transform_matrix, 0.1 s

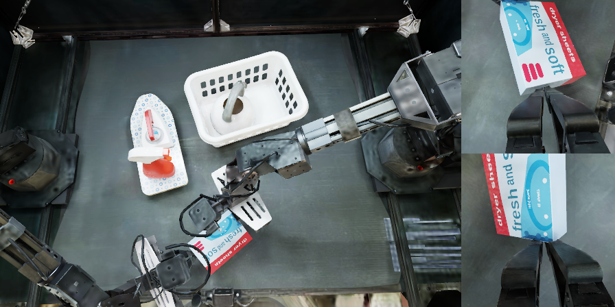R -144 -39 64, -25 8 -96, 82 55 -17, 0. L -230 70 54, 36 -64 -68, -91 -39 -11, 0. Camera -250 -13 773, 34 -2 -94, -4 -100 1
right matrix: -0.522 0.815 -0.251 -0.144 0.829 0.554 0.077 -0.039 0.202 -0.168 -0.965 0.064; gripper: 0.000
left matrix: 0.194 -0.912 0.362 -0.230 -0.660 -0.394 -0.640 0.070 0.726 -0.115 -0.678 0.054; gripper: 0.000

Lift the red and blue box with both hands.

right matrix: -0.547 0.836 -0.044 -0.165 0.799 0.537 0.269 -0.041 0.249 0.112 -0.962 0.084
left matrix: -0.018 -0.912 0.409 -0.226 -0.741 -0.263 -0.618 0.059 0.671 -0.314 -0.672 0.081
